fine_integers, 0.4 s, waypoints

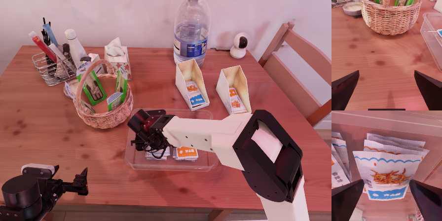R 337 16 35, 45 2 -89, -7 100 -1, 69. L 216 271 91, 81 -14 -57, -13 -99 6, 88. Camera -20 0 696, 59 -2 -80, -3 -100 0
33680,1615,3485,-1006,26692,40,6894,21623,27100,9134,26793,-1371,14024,8780

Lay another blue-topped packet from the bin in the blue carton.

34355,726,10519,-1011,26674,70,4998,21624,27097,9138,26792,-1377,14024,8780
